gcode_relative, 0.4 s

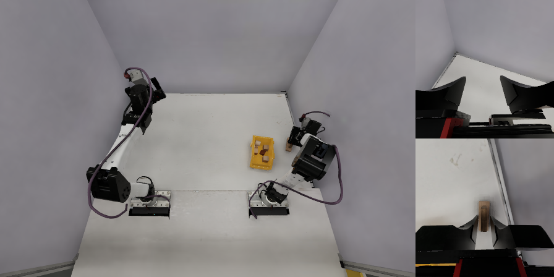R 327 -497 44, 59 -16 -79, -29 -96 -2, 31. L 439 287 341, 96 19 -19, 23 -94 24, 92. Camera -170 12 967, 49 0 -87, 0 -100 0

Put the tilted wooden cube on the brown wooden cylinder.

T1 G91 G1 X-4.9 Y1.5 Z10.7 A0.1 B0.1 C0.0 S32.4
